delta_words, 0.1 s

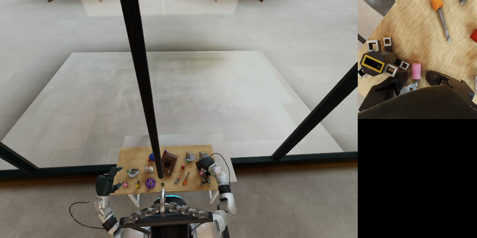R 158 965 413, -20 96 -18, -68 -1 73, 28, tips -27 61 125, -27 97 123, -58 39 53. L -290 830 328, 52 53 67, 12 -82 56, 83, tips 19 28 126, 21 122 127, 46 35 50. Camera 1056, 1 75 66, 100 -1 0

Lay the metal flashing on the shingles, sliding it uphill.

R right 1 down 3 near 1 tipaway 0 close 3t500500500 L right 0 tipaway 0 open 4t500500500i500499500
